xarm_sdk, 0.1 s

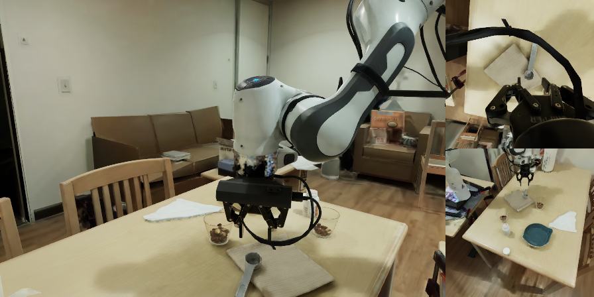R 508 194 116, 6 -19 -98, 94 34 -1, 59. Camera 231 750 459, 54 -81 -23, -83 -55 1
arm.set_servo_cartesian([507.6, 194.1, 116.1, -179.5, 11.4, 110.1])
arm.set_gripper_position(571)

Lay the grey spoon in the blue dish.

arm.set_servo_cartesian([519.6, 199.5, 96.0, -179.9, 11.4, 103.7])
arm.set_gripper_position(575)
